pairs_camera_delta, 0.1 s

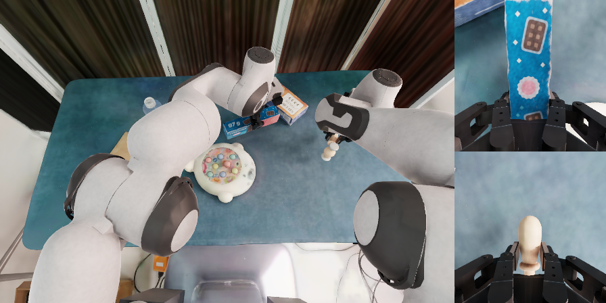R 388 -48 890, 0 40 91, 91 39 -17, 27. L 90 -113 916, 1 40 92, 37 85 -38, 39. Camera 869, -2 -41 -91

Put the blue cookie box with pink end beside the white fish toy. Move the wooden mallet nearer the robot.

R: position x=+1 y=+4 z=-7 rotation rx=-0.5 ry=+0.6 rz=-0.4 grip=-27 | L: position x=+0 y=+0 z=-3 rotation rx=-0.8 ry=+0.3 rz=-0.4 grip=-1
